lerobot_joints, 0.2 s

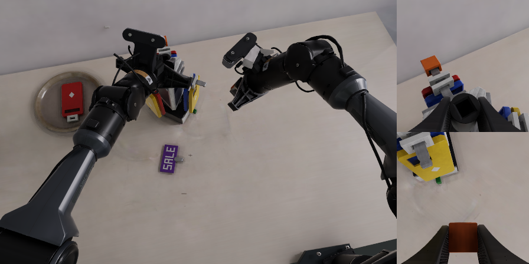R joints 5 107 -87 16 51 -31, 440 -156 181, 36 31 -88, 60 -80 -3, 24. L joints -30 122 -99 -13 17 13, 526 0 213, 71 -43 -55, -52 -85 -1, 24. Camera 116 11 764, 37 -8 -92, -21 -98 0
{"right_j1.pos": 4.8, "right_j2.pos": 107.5, "right_j3.pos": -87.2, "right_j4.pos": 16.0, "right_j5.pos": 51.3, "right_j6.pos": -31.3, "right_grip.pos": 24, "left_j1.pos": -29.7, "left_j2.pos": 122.2, "left_j3.pos": -98.5, "left_j4.pos": -13.1, "left_j5.pos": 16.6, "left_j6.pos": 12.8, "left_grip.pos": 24}

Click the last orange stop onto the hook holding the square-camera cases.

{"right_j1.pos": 1.9, "right_j2.pos": 107.5, "right_j3.pos": -85.0, "right_j4.pos": 25.5, "right_j5.pos": 51.9, "right_j6.pos": -52.2, "right_grip.pos": 0, "left_j1.pos": -29.7, "left_j2.pos": 122.2, "left_j3.pos": -98.5, "left_j4.pos": -13.1, "left_j5.pos": 16.6, "left_j6.pos": 12.8, "left_grip.pos": 0}
